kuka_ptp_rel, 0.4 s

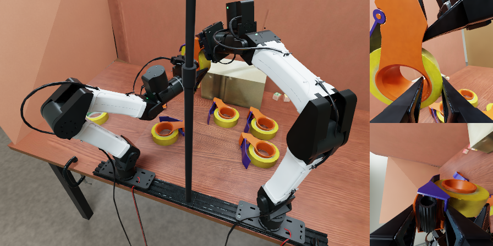R joints 45 84 93 -28 -12 74, 303 87 428, 53 79 -31, 0 -37 -93, 40. L joints -27 59 23 49 4 15, 308 80 334, 84 -50 23, -44 -86 -26, 31. Camera -396 -123 733, 70 26 -67, 35 -94 0

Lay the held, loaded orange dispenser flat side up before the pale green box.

R: PTP_REL {A1 -0.30, A2 0.26, A3 0.44, A4 -0.13, A5 -0.70, A6 -0.37}
R: GRIP(55.3)
L: PTP_REL {A1 0.03, A2 0.36, A3 -0.09, A4 0.54, A5 0.09, A6 -0.39}
L: GRIP(0.0)
